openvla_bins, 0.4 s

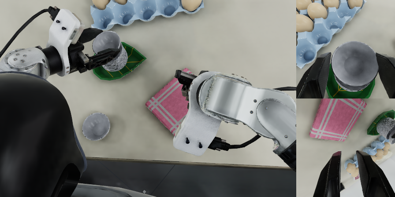R 75 -14 680, -16 -7 98, -92 -34 -17, 19. L -78 -107 789, 77 -36 52, 61 65 -45, 56. Camera 727, -24 -38 -89

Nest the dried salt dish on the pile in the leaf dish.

128 128 128 128 128 128 64 129 135 139 128 128 128 140
